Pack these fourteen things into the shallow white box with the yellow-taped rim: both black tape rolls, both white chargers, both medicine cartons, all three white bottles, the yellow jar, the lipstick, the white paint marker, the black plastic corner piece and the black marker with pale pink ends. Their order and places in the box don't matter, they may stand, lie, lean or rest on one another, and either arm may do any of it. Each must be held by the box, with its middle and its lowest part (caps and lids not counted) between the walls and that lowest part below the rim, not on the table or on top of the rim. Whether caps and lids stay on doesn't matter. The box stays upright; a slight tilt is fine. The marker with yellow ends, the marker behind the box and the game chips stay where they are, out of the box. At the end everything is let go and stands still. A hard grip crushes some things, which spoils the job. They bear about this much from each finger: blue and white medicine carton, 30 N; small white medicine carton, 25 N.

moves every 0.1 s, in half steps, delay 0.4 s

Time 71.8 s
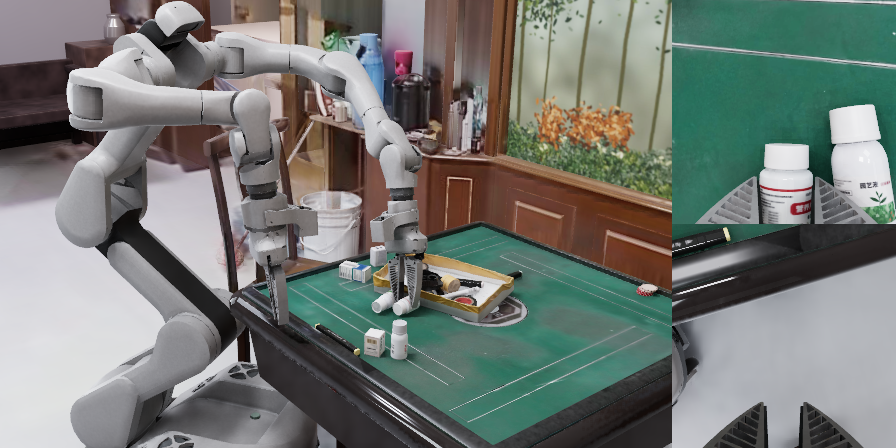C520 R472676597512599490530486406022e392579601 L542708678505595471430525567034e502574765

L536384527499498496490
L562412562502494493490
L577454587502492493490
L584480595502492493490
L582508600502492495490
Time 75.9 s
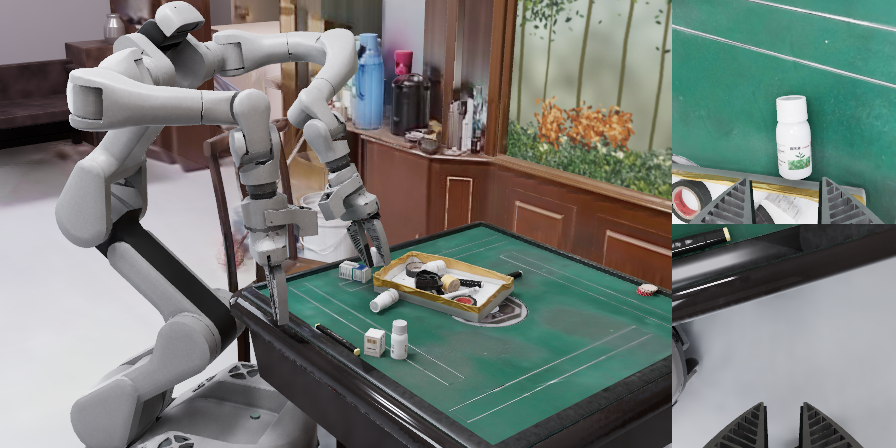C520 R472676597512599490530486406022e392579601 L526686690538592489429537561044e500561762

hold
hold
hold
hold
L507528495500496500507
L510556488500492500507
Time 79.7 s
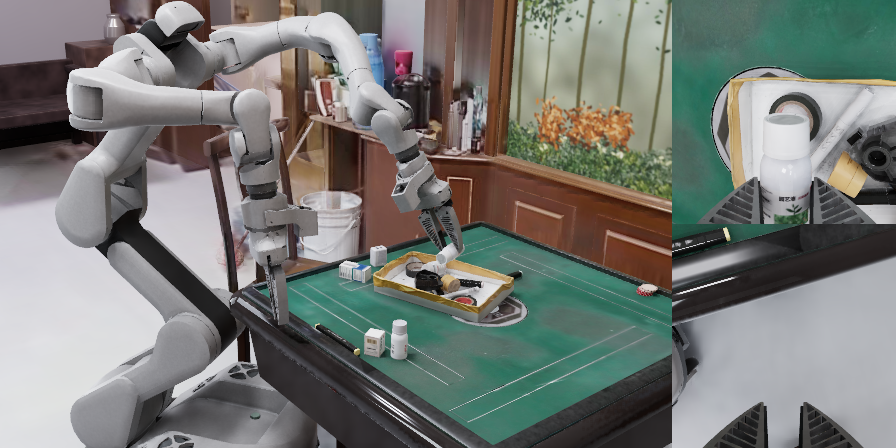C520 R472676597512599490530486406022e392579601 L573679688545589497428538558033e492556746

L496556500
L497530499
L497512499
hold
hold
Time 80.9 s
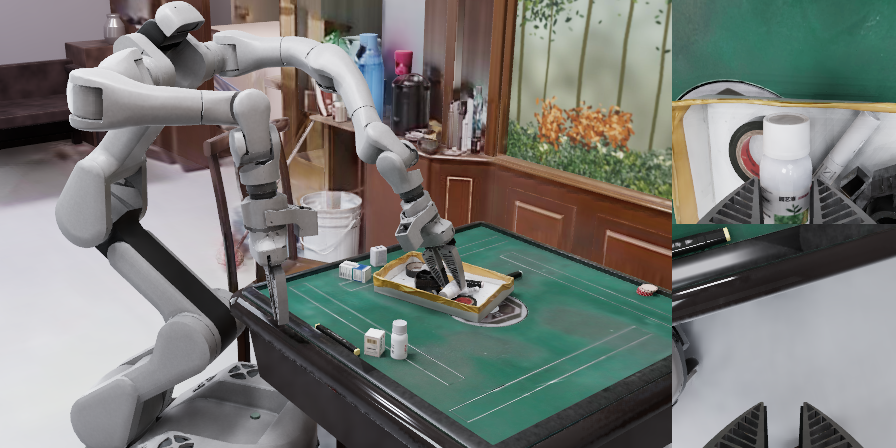C520 R472676597512599490530486406022e392579601 L570697688543590496431536563041e493567743

L426466410514590480500
L422470405512588476500
L418478400513586472500
L414482395513584467500
L409486393512578464500
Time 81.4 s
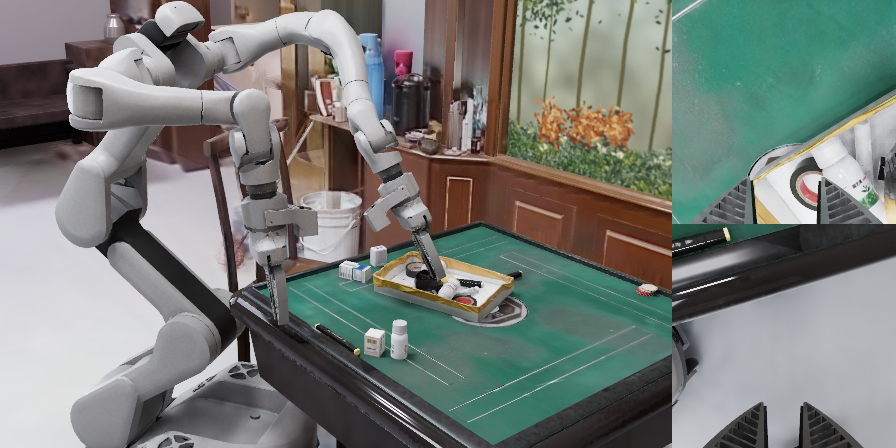C520 R472676597512599490530486406022e392579601 L558685671543586473501530595042e490551745

L408490391510572464500
L423492407507552472500
L440494424503532480500e481516473
L469494456502514489500e500512494
L492504490
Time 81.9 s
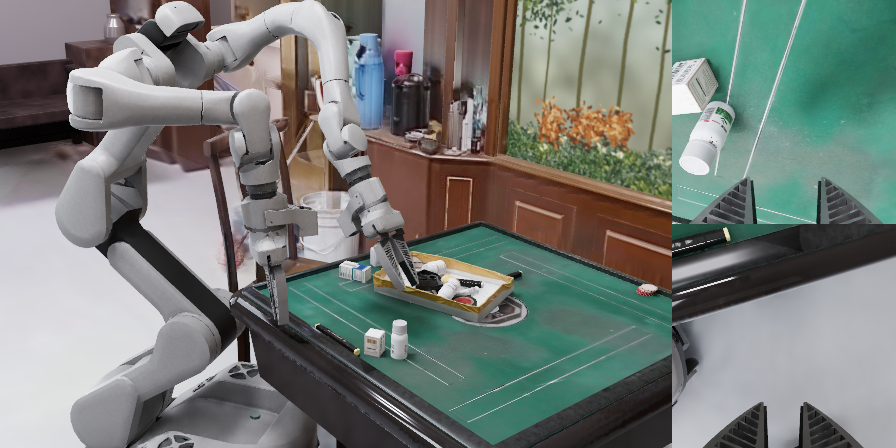C520 R472676597512599490530486406022e392579601 L537681643539578451571509570042e481547735

L501502504
hold
hold
hold
hold
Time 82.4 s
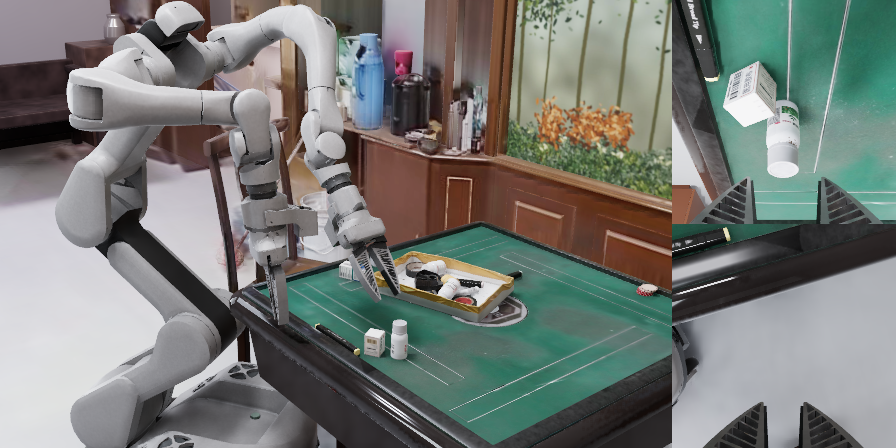C520 R472676597512599490530486406022e392579601 L529680632539575447580500560042e477550729

L508526488500500500508
L516554475500500500508
L513572472501502502505e519580487
L509572471e521584492
L515566482
L514556480
L508542480
L504532483e506548500
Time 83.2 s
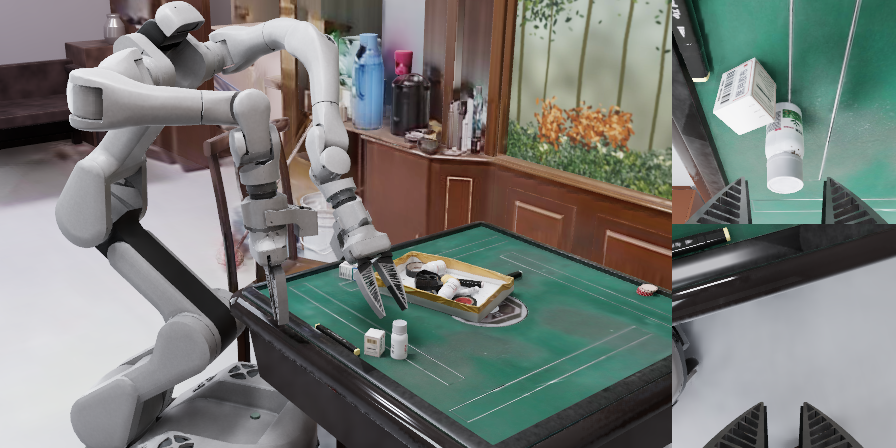C520 R472676597512599490530486406022e392579601 L533690627539575446581500559050e478560727

L501520491e511530507
L505516507
L501506504
hold
hold
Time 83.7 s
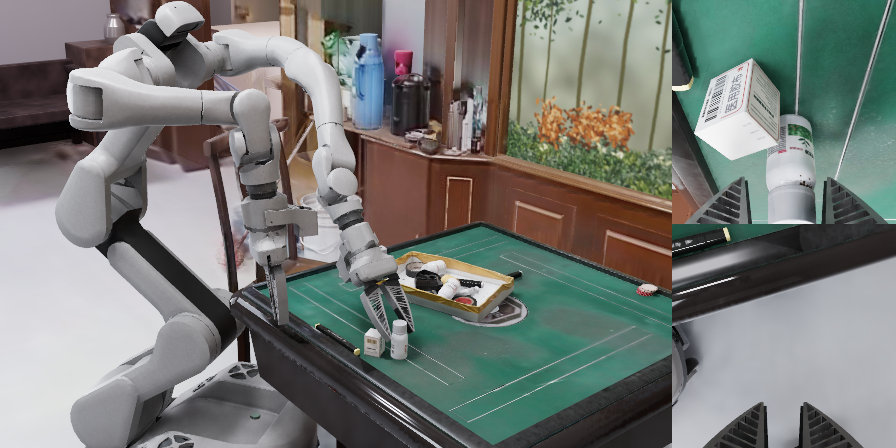C520 R472676597512599490530486406022e392579601 L536698622539575446581501559050e479572725

hold
L501500502500498500460
L500500500500500500460
L497500499500500500468
L498500501498500501468
L500500500500500500468
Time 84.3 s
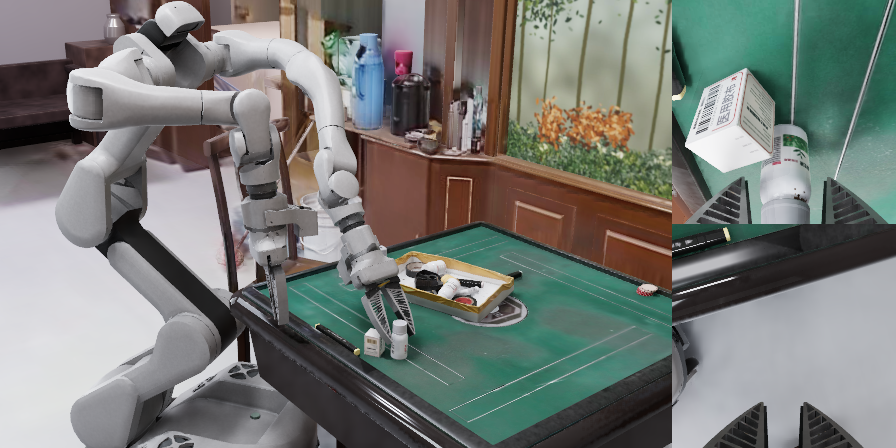C520 R472676597512599490530486406022e392579601 L536699623539575447580500559033e479574726

L501460504
L501420508500498500490
L517402551502486499490
L529404594504478499490
L533418618503476497490e541406583
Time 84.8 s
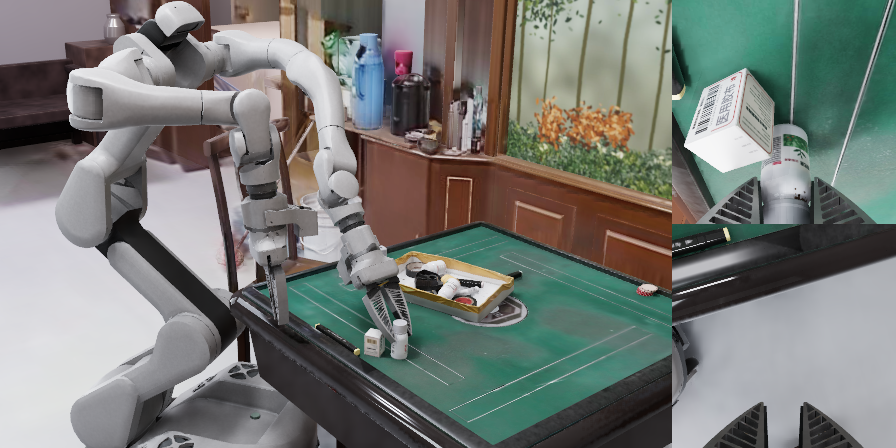C520 R472676597512599490530486406022e392579601 L535697623538576447581501559033e481570728

L537430627500476496490e537420589
L536450636501478497490
L534456639501476497490
L534464639500476496490
L532470637498476494490
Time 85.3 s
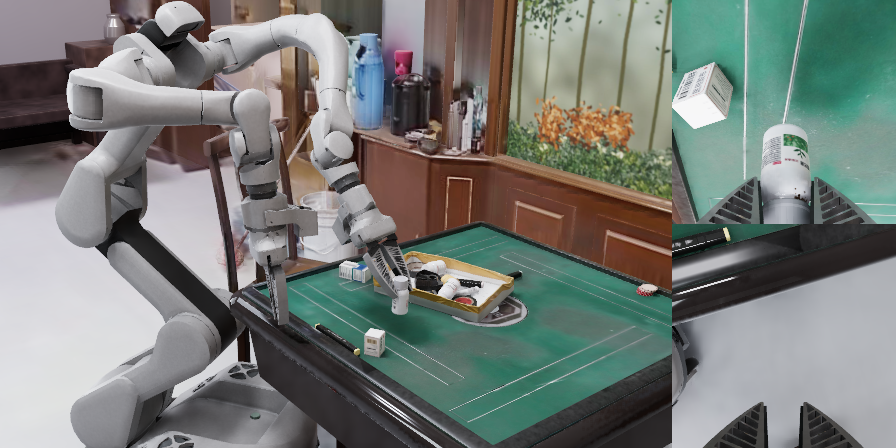C520 R472676597512599490530486406022e392579601 L539679646546577456571498571033e487550741

L530476638498476494490
L529480636498476494490
L529492634497476493490
L529502634497474493490
L519546591498480494490
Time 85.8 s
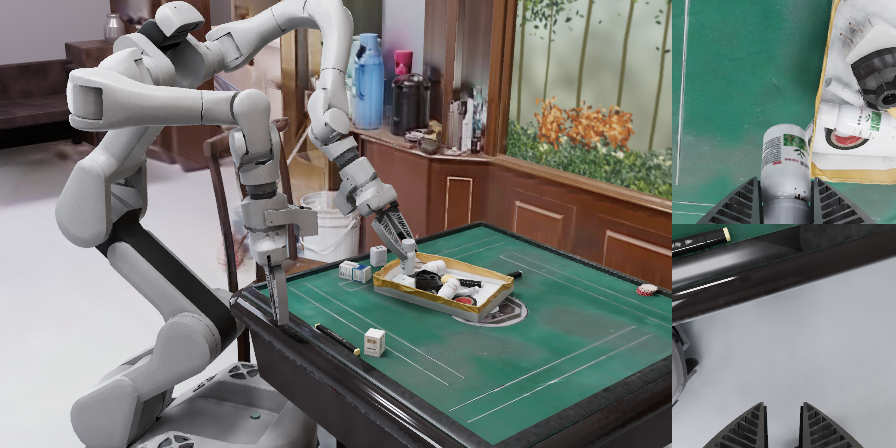C520 R472676597512599490530486406022e392579601 L546673683556576468555495583033e492540759

L510582545497488497490
L499600520
L496594508
L496572501
L496556501
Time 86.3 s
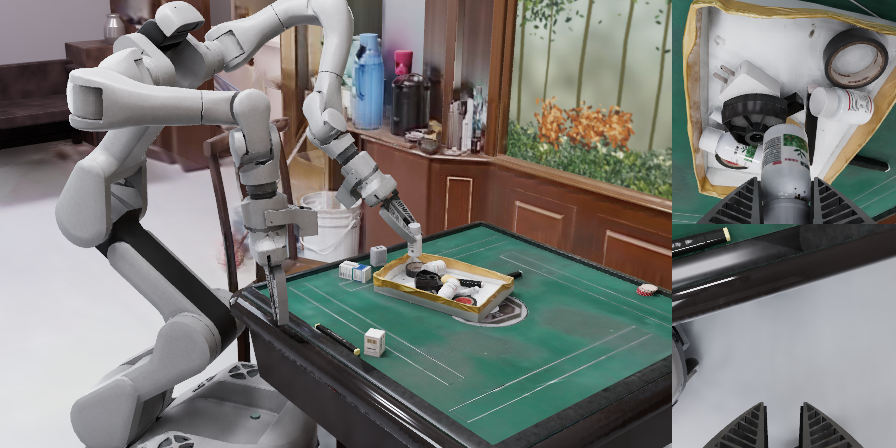C520 R472676597512599490530486406022e392579601 L552680710565573478539493592033e496543767

L497528499
L497508499
hold
hold
hold
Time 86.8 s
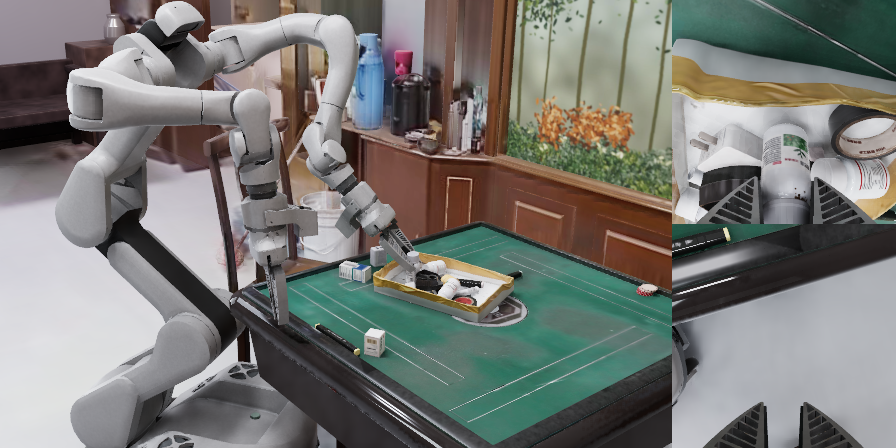C520 R472676597512599490530486406022e392579601 L551696711565573479538493592033e499557763

L500468496499500498514
L499440496499500498512
L491406499503500507511
L480388503508502516500
L444422523513508536500
L407470547520510554500
L395498556518510555500
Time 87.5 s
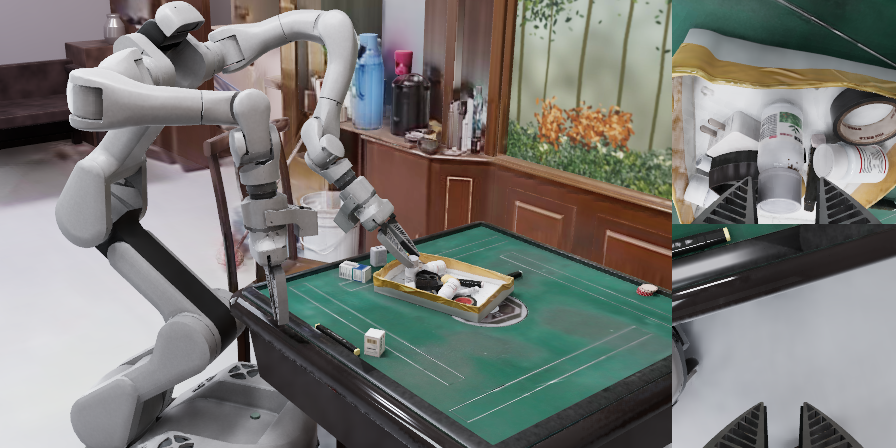C520 R472676597512599490530486406022e392579601 L549688711563575479539493592043e497549766

L397510555516510549500
L412514550511508536500
L427508540506504523500
L459502522502500512500
L483500506
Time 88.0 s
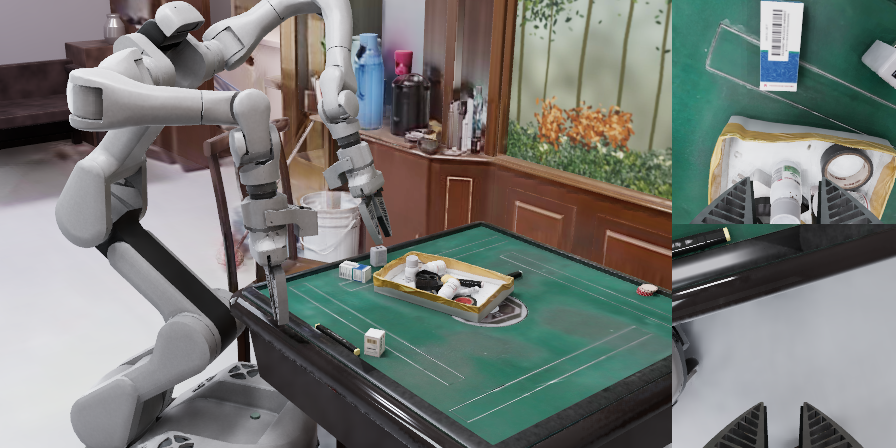C520 R472676597512599490530486406022e392579601 L527682721526596488548498588043e490530779

L494500502
L496500501
L496500501
L496500500
L496498501
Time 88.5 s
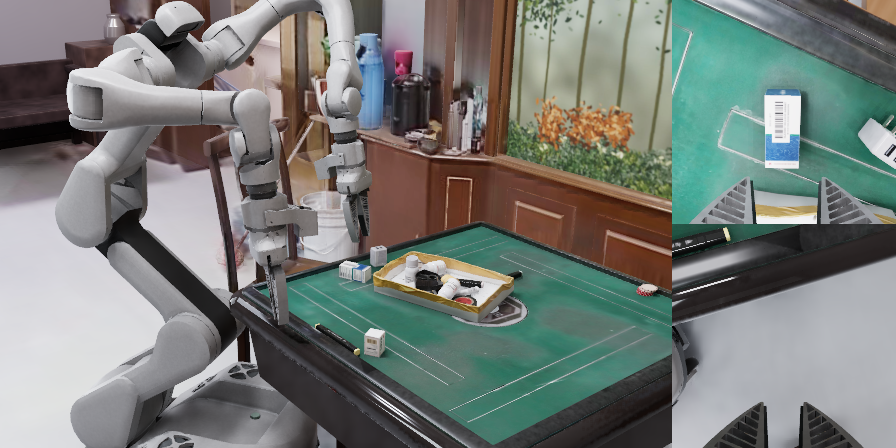C520 R472676597512599490530486406022e392579601 L518683726516598491550500587043e489529781

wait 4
L495530504495502504509
L490560508489502506509
L490576508486500507505
L489576504483500511500
L496566500486498507500
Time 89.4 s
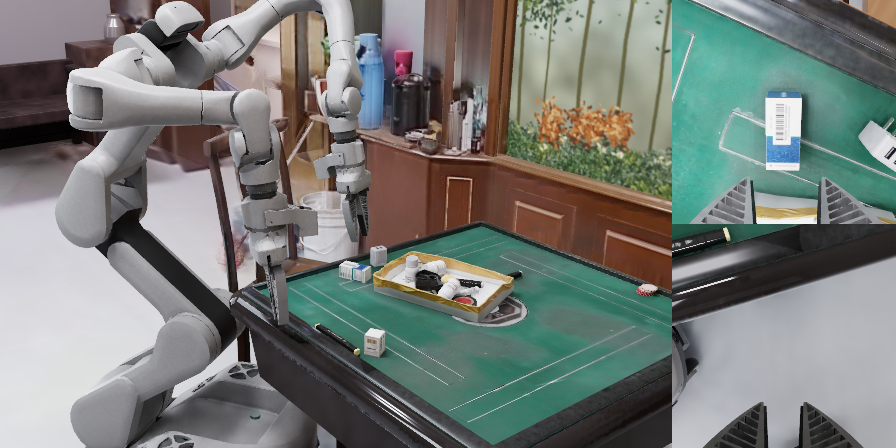C520 R472676597512599490530486406022e392579601 L517685726514598489551502586047e490531782

L502556495491498505500e524558519
L504544492e521548509
L499538496
L499522498
L505508496
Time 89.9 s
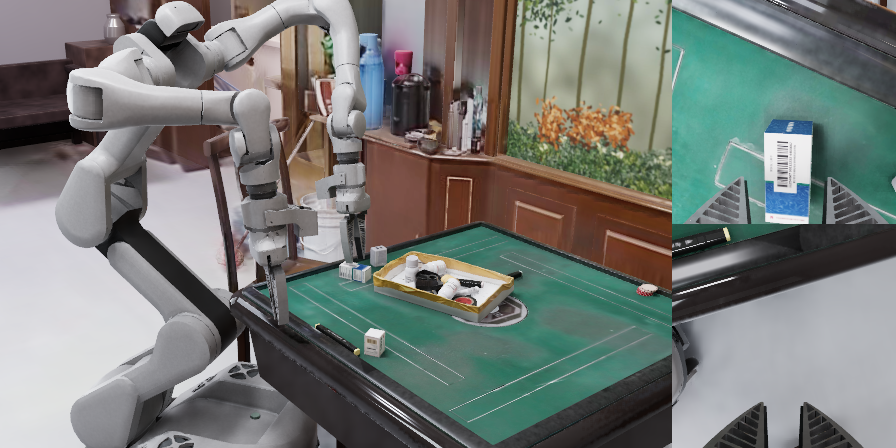C520 R472676597512599490530486406022e392579601 L516701727508597478550515585051e496542786

L507500495
L509498495
L509498495
L505500496
hold
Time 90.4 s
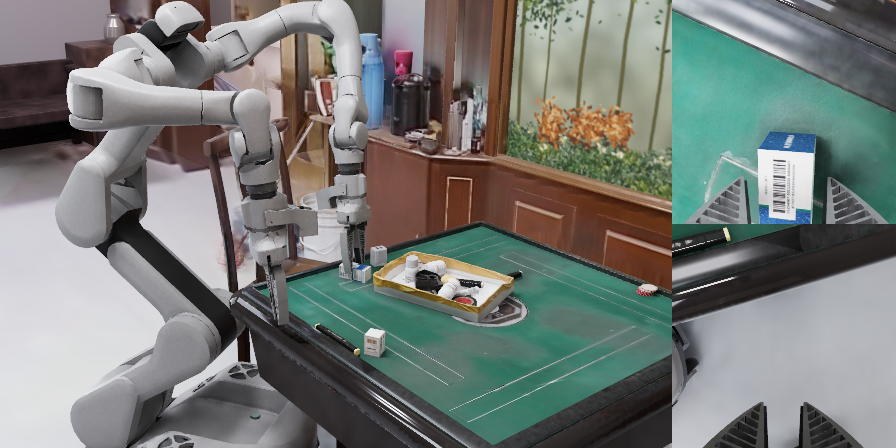C520 R472676597512599490530486406022e392579601 L514706727506597478550516585051e499548787

hold
hold
L500500500499500498495
L500500500499500498495
L499500503502500499494
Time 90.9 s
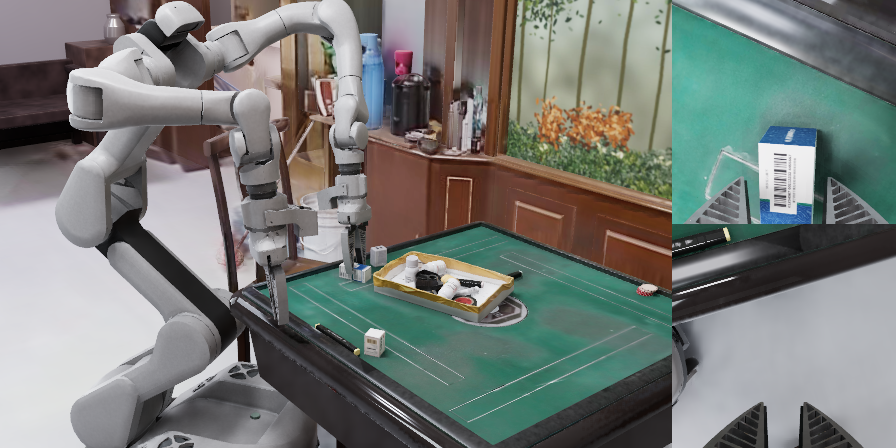C520 R472676597512599490530486406022e392579601 L515706726507597478550516585051e499548787

L501500504502500499494
L499500503500500500494
L498500501500500500494
L498500501500500500494
hold
hold
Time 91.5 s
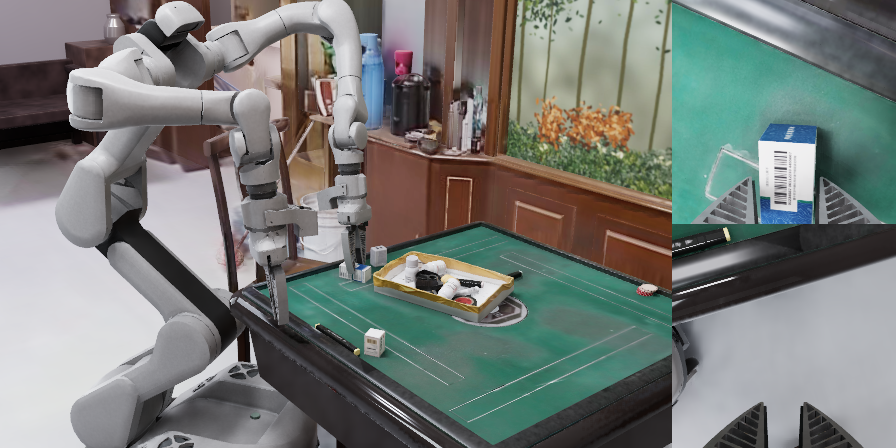C520 R472676597512599490530486406022e392579601 L516706726508597477550516585039e499548787

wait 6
L504464499500498500495
L506428500503494501495
L538402488503478501495
L570394476504466499507
L600408471505458496500
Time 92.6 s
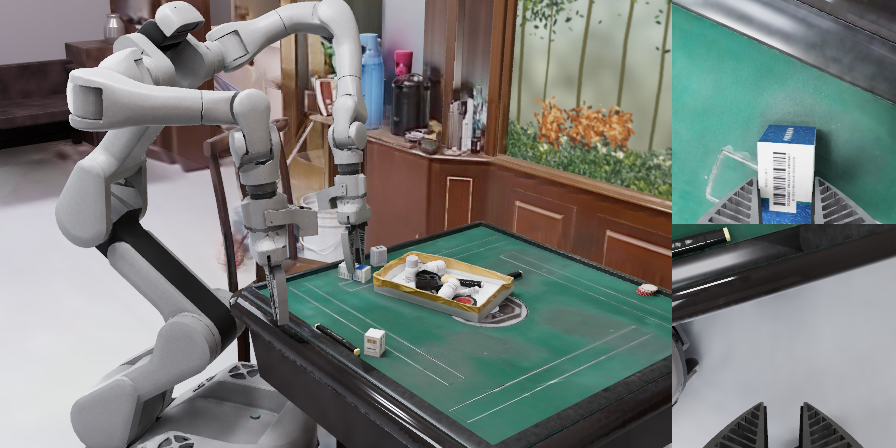C520 R472676597512599490530486406022e392579601 L516704726508597478550516585034e497545787

L612426469504454494500
L620448468502452495500
L626462466502450495500
L627484468502448493500
L626498466502448493500
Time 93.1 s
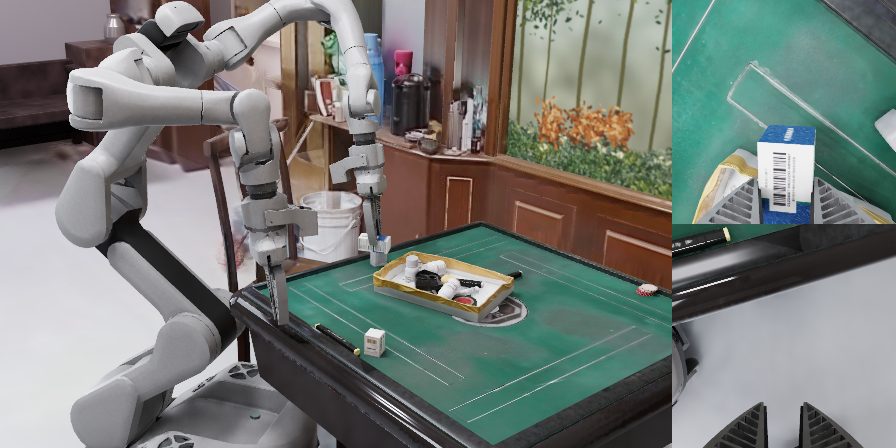C520 R472676597512599490530486406022e392579601 L533681722514598485521512597033e493537785

L608528470500450494500
L592552472499452492500
L548572484500470496500
L514580491500488500500
L495568493
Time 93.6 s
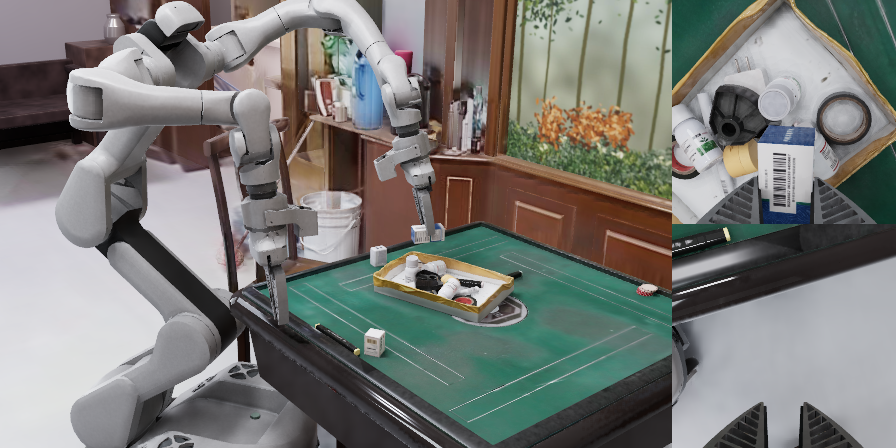C520 R472676597512599490530486406022e392579601 L565676715526596494476512596033e496543771

L496552495
L497528497
L499510496
L501502497
hold
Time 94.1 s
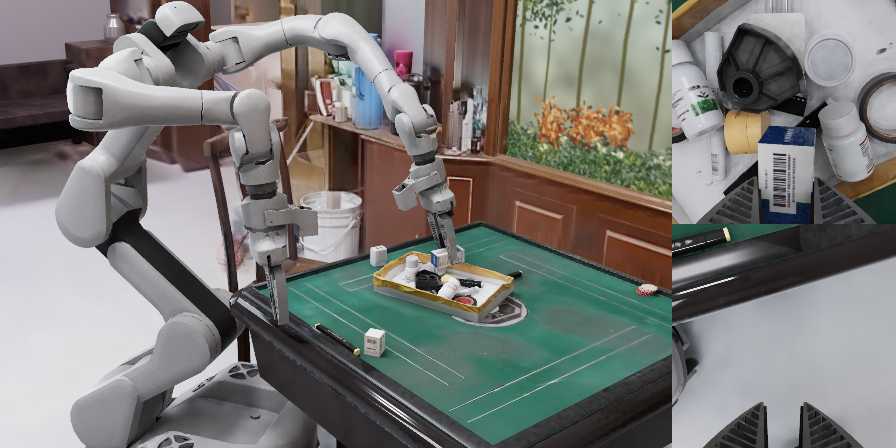C520 R472676597512599490530486406022e392579601 L572691713528596498462512592033e499555762

hold
L499502496
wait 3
L494474507499500498514
L486450514500498496513
L458440541503494490508
L427446563503492486500
L409460572503492486500
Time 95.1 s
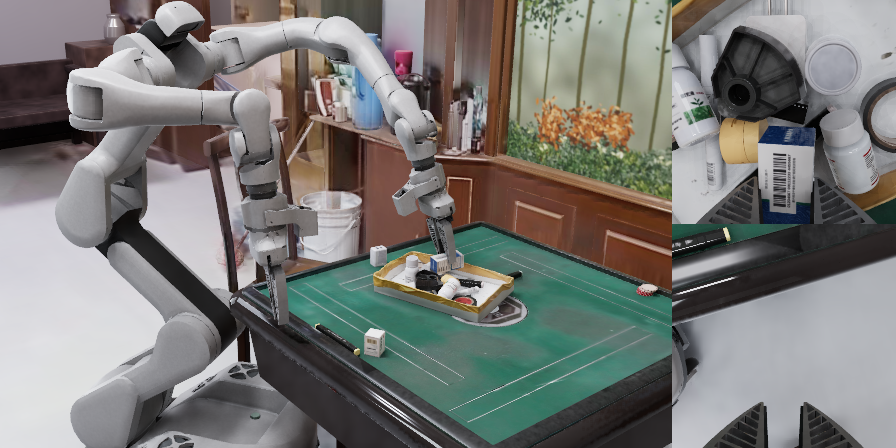C520 R472676597512599490530486406022e392579601 L570692713528596498463513592038e498554763

L406470573503490486500
L403480577503490486500
L401486579501492487500
L400492580502494489500
L399496578503494490500
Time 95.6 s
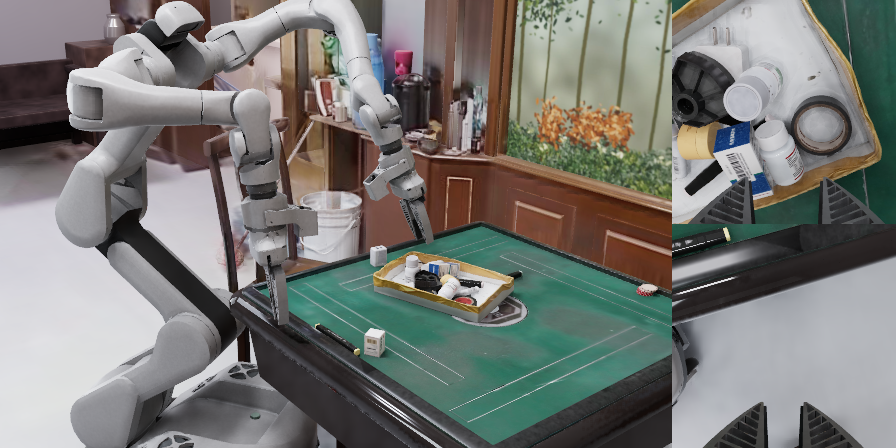C520 R472676597512599490530486406022e392579601 L553682728538592503459514590045e495540774

L416498567502494495500
L430502558503496497500
L461504534e502502499
L482504515e498496494
hold
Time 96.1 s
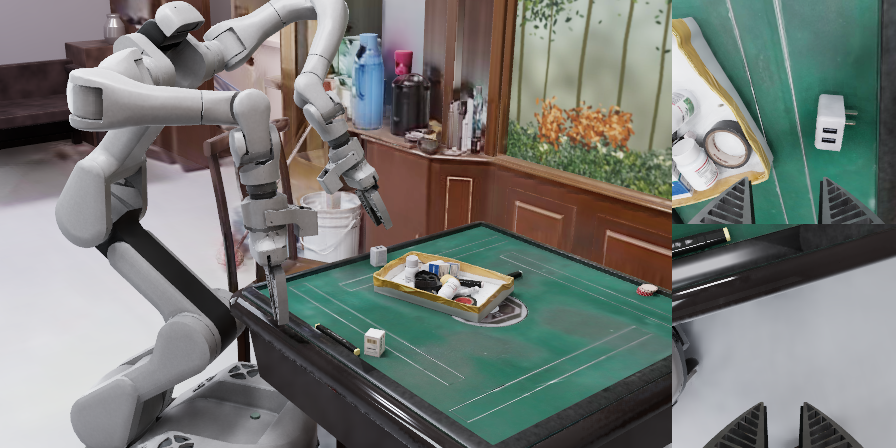C520 R472676597512599490530486406022e392579601 L529680746547588507456517588045e493535780

hold
L497500503
L497500503
hold
hold
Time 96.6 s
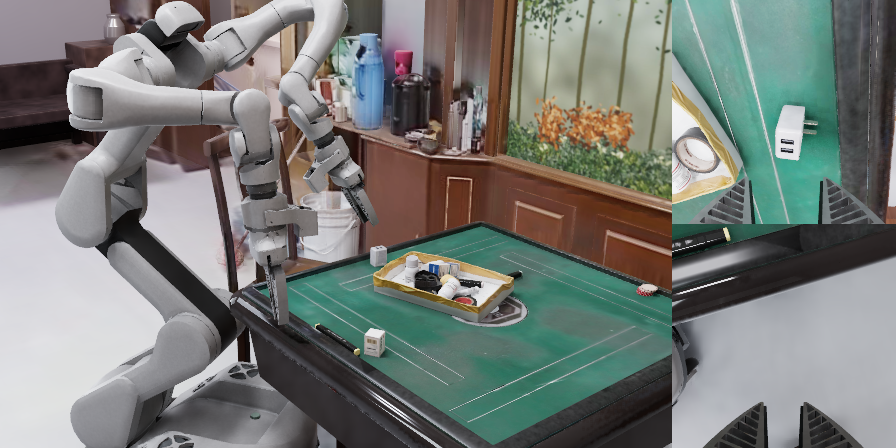C520 R472676597512599490530486406022e392579601 L524680749548588508455517588045e494536781

hold
L508528499
L516556498
L520572501
L518574502
L518566502
L516558503
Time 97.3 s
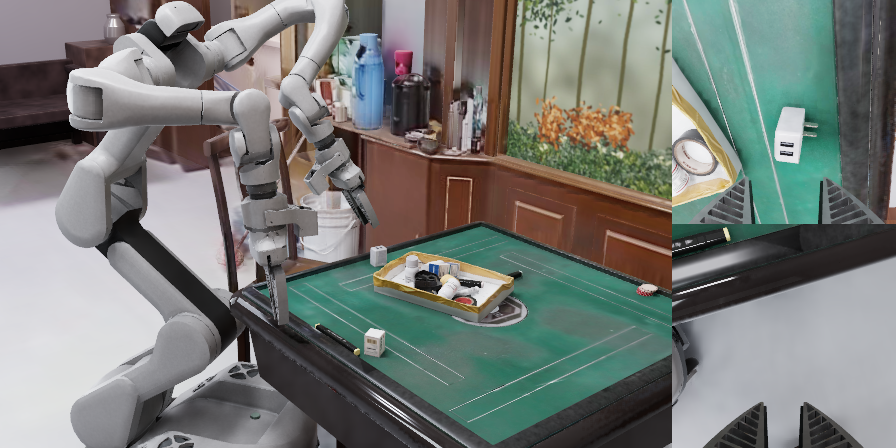C520 R472676597512599490530486406022e392579601 L526685749548588508455517588045e495540779

L511544502
L510534503e504516483
L504520500e500504487
L499508498
L497506499
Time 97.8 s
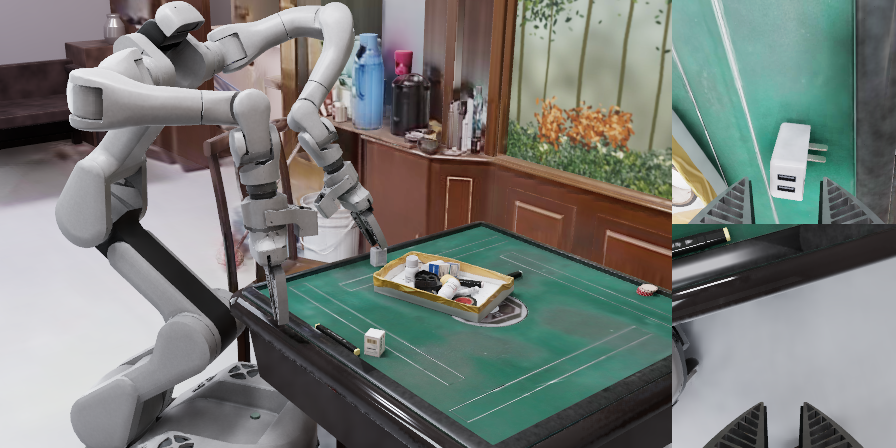C520 R472676597512599490530486406022e392579601 L531699750548587508455516588045e500550775

L498506501
L496504501
L496504500
L498504501
hold
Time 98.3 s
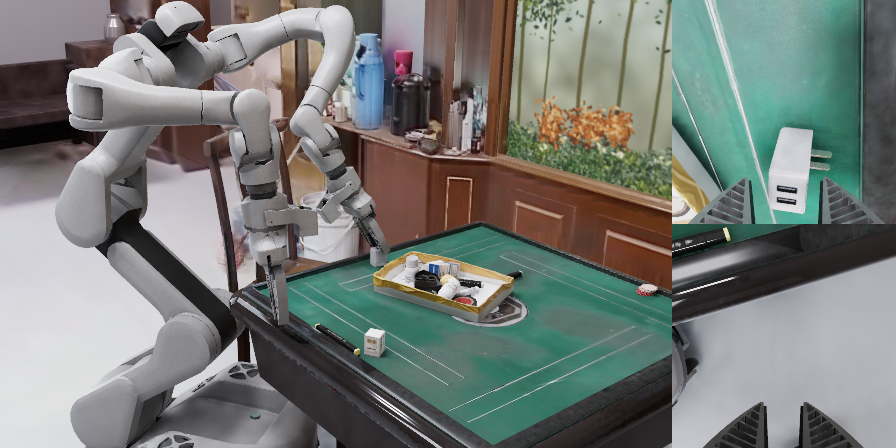C520 R472676597512599490530486406022e392579601 L532701750548587508455517588045e500552774

hold
hold
L500500500500500500460
L500500500500500500460
L500500500500500500475
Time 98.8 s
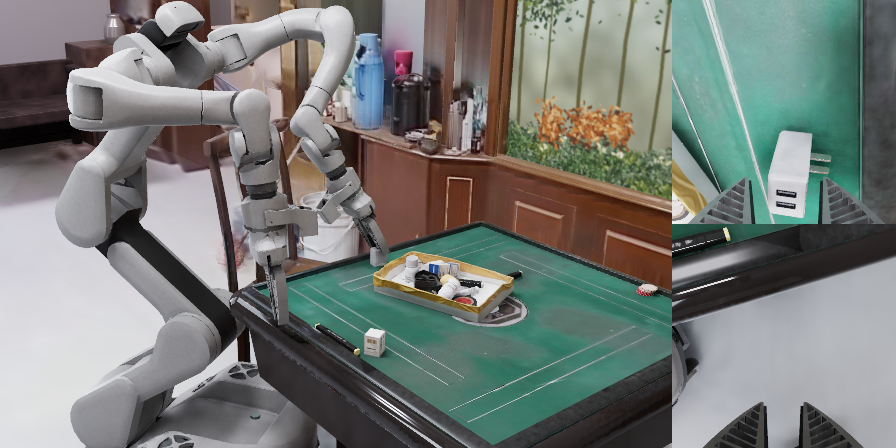C520 R472676597512599490530486406022e392579601 L532701750548588508455516588045e500552773

L500500500500500500477
L500500500500500500477
L500500500500500500477
L501464497500502500490
L502428495500504500490
L528402460501516502490
L548398429501528502490
L572408401499534498490
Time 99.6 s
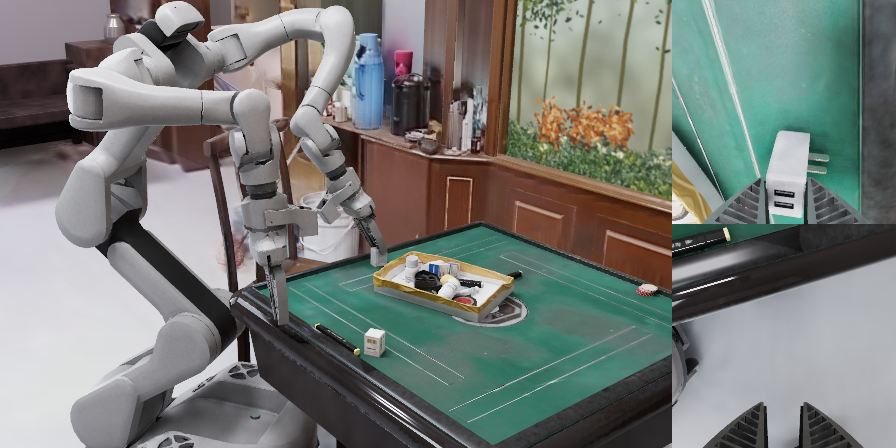C520 R472676597512599490530486406022e392579601 L531700750547588508455516588025e498548774

L576426395501534497490
L577446390504534499490
L575458385504536499490
L573472386504536499490
L569484387504534499490
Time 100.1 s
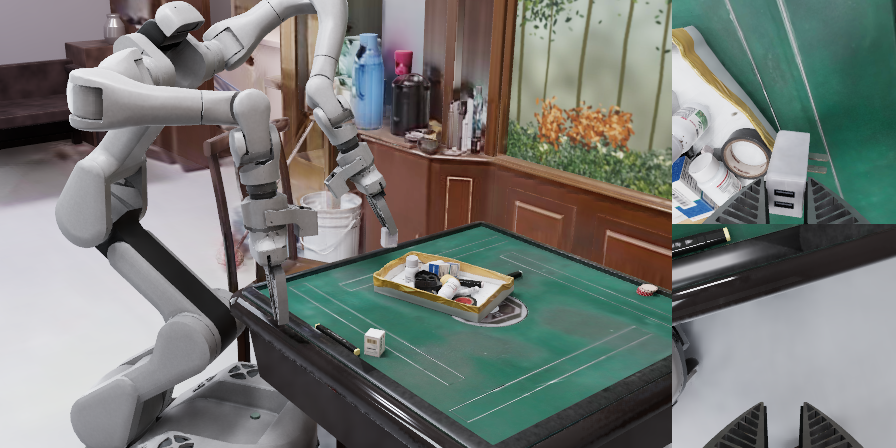C520 R472676597512599490530486406022e392579601 L542680733545589499475514596024e490531772

L569494387503534497490
L570502389503536497490
L567518388503538497490
L564528386502538495490
L547556408503534497490
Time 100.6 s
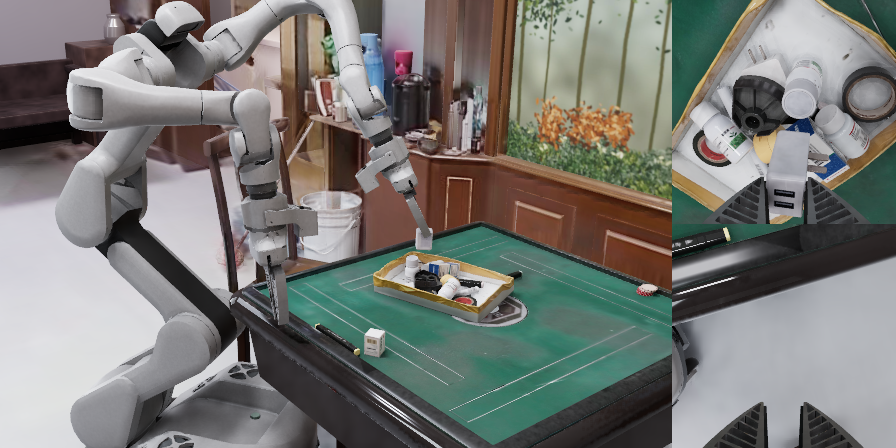C520 R472676597512599490530486406022e392579601 L562673703545588487506511599024e489534761

L533576428501528497490
L512586464502516499490
L499586492
L494566500
L499548498
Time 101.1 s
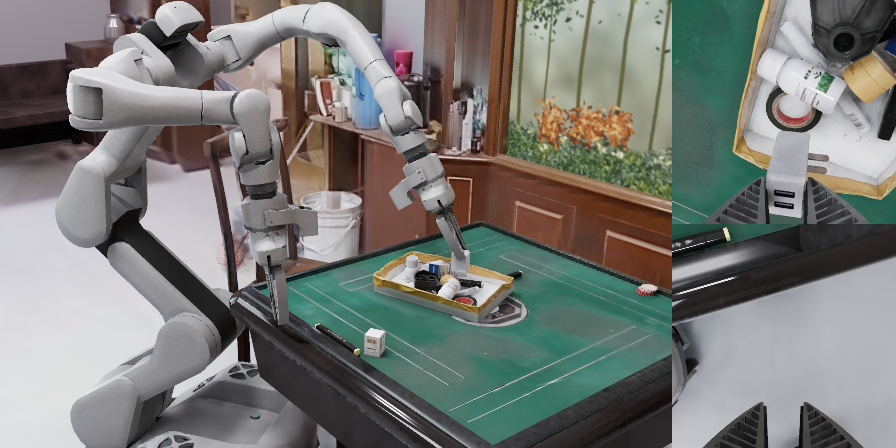C520 R472676597512599490530486406022e392579601 L578680678543587475536509593024e491551747

L503522497
L503506497
L505498496
L503498497
L503496497
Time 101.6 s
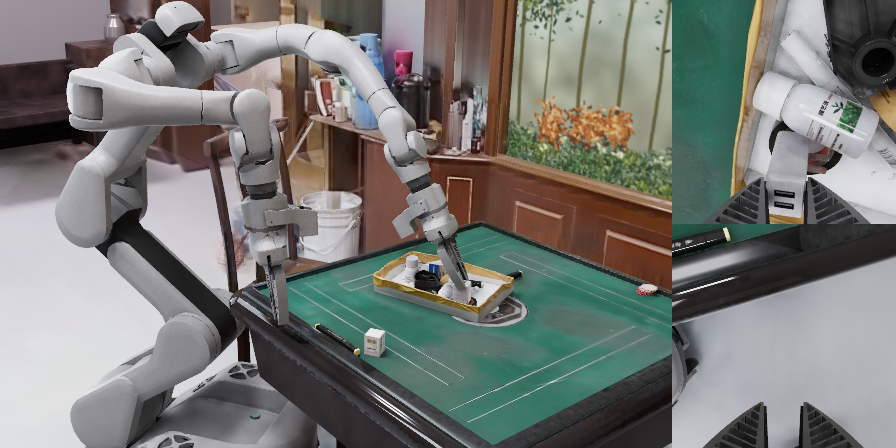C520 R472676597512599490530486406022e392579601 L577695677541588475538508592024e492564742

L503496497
L504498499
hold
hold
hold
hold
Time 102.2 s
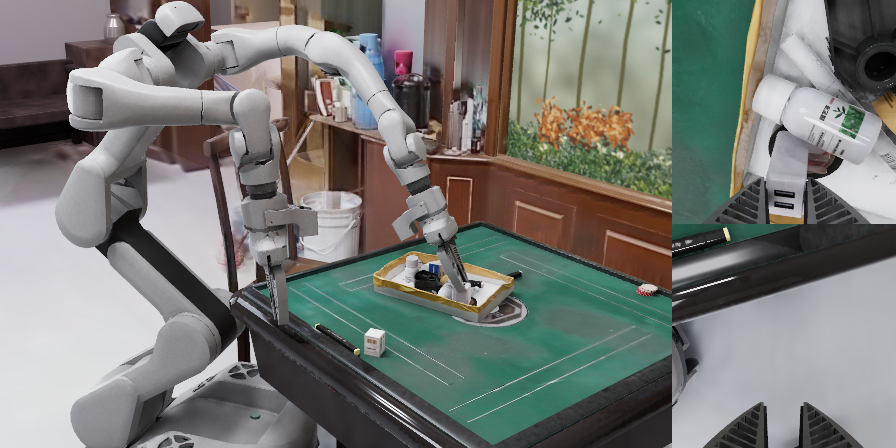C520 R472676597512599490530486406022e392579601 L577695677542587475539508592024e492562742

L501466502500500500514
L501434504500500500511
L475414486496500500510
L445412467491500499500
L418442445489498498500
L400474431487498499500
L385500425489500500500
L386506427491500499500
L383512426492500501500
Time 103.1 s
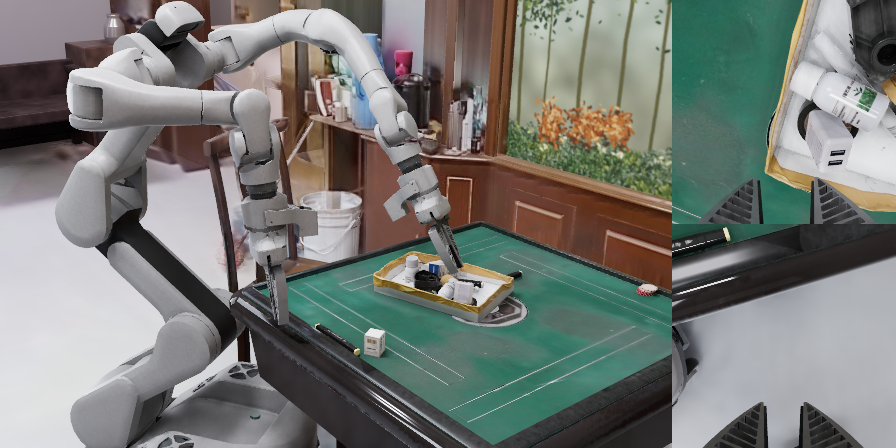C520 R472676597512599490530486406022e392579601 L568679671543585470539513591033e490551744

L383514426492500501500
L382518429492500501500
L380520429494500500500
L397518442
L412516454499500503500e485528471
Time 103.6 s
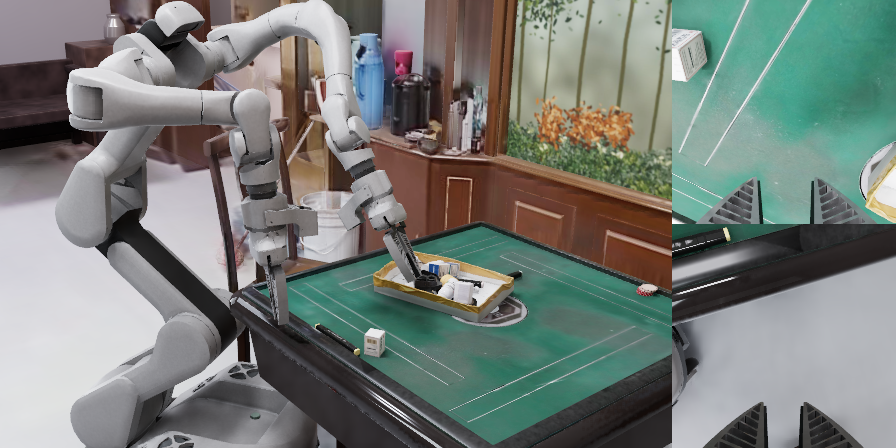C520 R472676597512599490530486406022e392579601 L540679650544581462539521590033e484546739

L453510477e498520490
L484510497
L499504503
hold
hold
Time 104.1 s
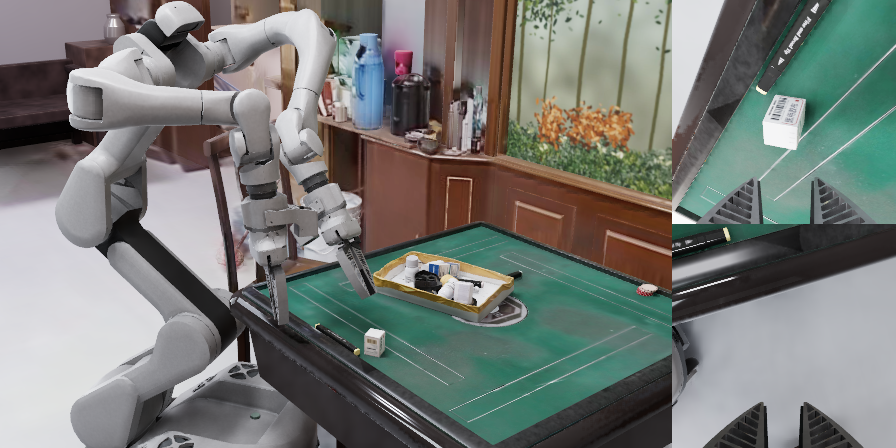C520 R472676597512599490530486406022e392579601 L518682636543580458539525589033e479550731

L499502503
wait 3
L505528490500500500519
L511556479500500500519
L511572477501502502510
L507572474e507580485
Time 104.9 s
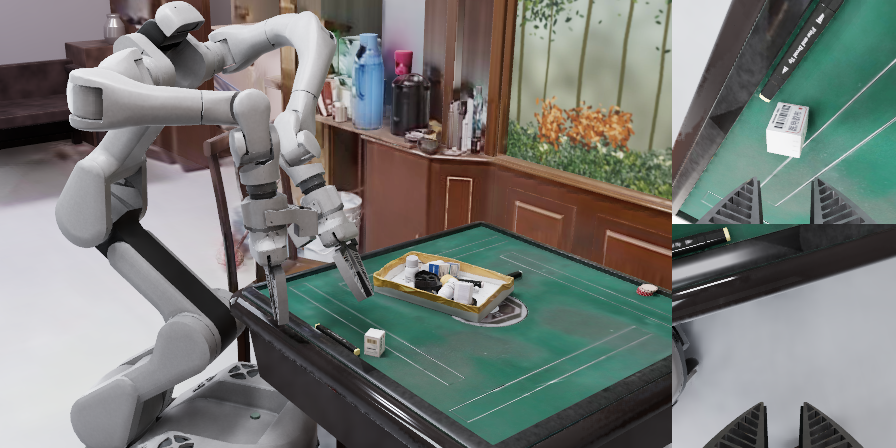C520 R472676597512599490530486406022e392579601 L518682636543580459539525589033e479553730

L511562477e507576491
L510560486
L508544488
L506534487
L501518491e505530502
